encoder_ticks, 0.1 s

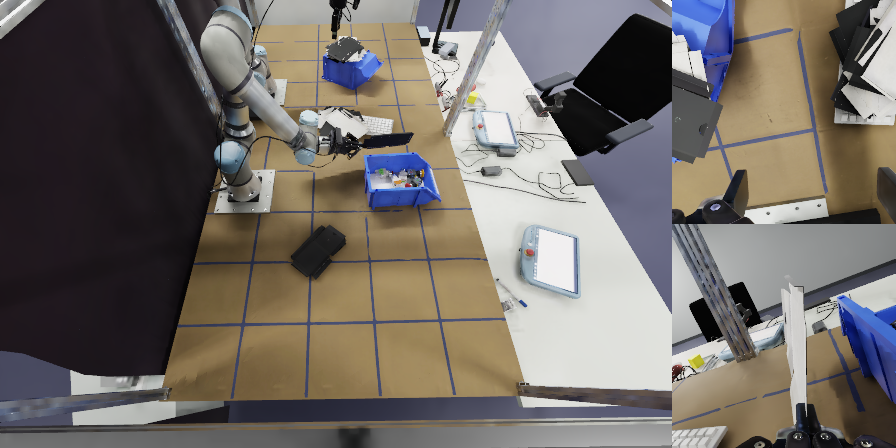R joints 89 -77 135 -48 81 199, 553 -210 121, 97 13 -18, 6 -94 -34, 1. L joints -88 -84 -91 -100 92 12, 431 261 369, -9 3 -100, -17 -99 -2, 87. Camera 421 -1131 1018, 0 49 -87, 100 -1 -1
3057,1176,3580,1505,2970,4311,1,1041,1087,1011,914,3096,2183,87

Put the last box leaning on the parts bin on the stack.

3031,1148,3573,1506,2924,4294,0,1041,1087,1011,914,3096,2183,87
